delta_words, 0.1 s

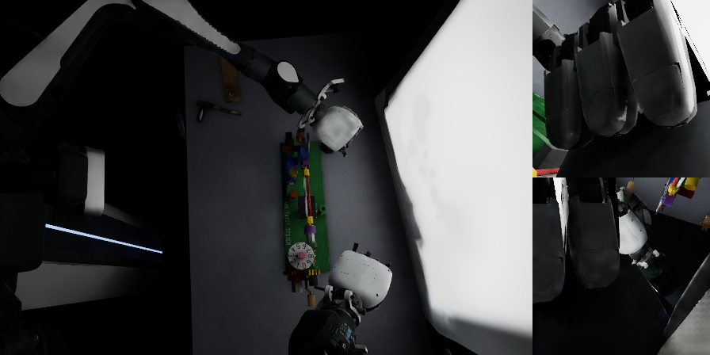R 158 658 -36, -17 98 7, -63 -6 -78, 89, tips 27 131 70, 31 14 79, 22 72 5, 35 72 -11, 51 70 -24. L 187 760 366, -2 100 -1, 74 1 -68, 14, tips 37 -91 70, 37 -50 71, 19 -71 12, 34 -70 -2, 41 -78 -26. Camera 866, 0 96 29, 100 0 0

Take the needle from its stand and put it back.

R open 5t500499500i500500500 L left 1 down 7 tipaway 0 close 14t500500500i500500500
